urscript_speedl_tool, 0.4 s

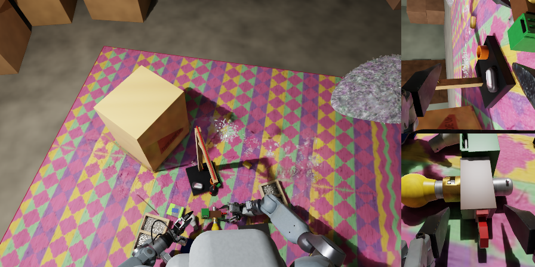R 76 1451 286, -78 62 -3, -5 -1 100, 62. L -78 1339 259, 67 25 69, -11 96 -25, 75. Camera 1476, -2 88 48, 100 2 0

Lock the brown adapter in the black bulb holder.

speedl(in_tool([0.000, 0.001, 0.019, 0.00, 0.00, 0.00]), a=5) # right
rq_move(100) # right
speedl(in_tool([0.000, 0.000, 0.000, 0.00, 0.00, 0.00]), a=5) # left
rq_move(65) # left
